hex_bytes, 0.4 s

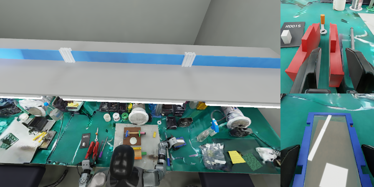R 357 1068 318, 89 39 24, 27 -1 -96, 81. L -359 1018 203, 1 26 97, 100 -1 0, 33. Camera 1090, 2 76 64, 100 -2 0

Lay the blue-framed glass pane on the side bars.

7FE8038018027F87FA016800800800800800800969
